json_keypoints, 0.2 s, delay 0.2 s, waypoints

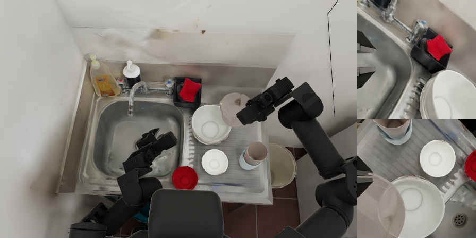R 486 -224 329, -4 24 -97, 76 64 12, 3. L 429 108 261, 73 -21 -65, -62 -61 -50, 20. Camera 43 15 1332, 39 2 -92, 6 -100 1
{"right": {"points": [491.4, -252.4, 445.1, 477.6, -230.9, 327.3, 494.9, -216.2, 330.1]}, "left": {"points": [341.5, 132.5, 339.1, 416.5, 95.4, 250.8, 441.5, 119.9, 271.0]}}

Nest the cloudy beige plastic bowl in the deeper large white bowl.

{"right": {"points": [481.6, -180.3, 452.8, 469.3, -156.7, 335.4, 482.1, -141.7, 338.8]}, "left": {"points": [341.4, 133.5, 339.7, 415.1, 95.7, 250.4, 441.3, 120.7, 271.1]}}
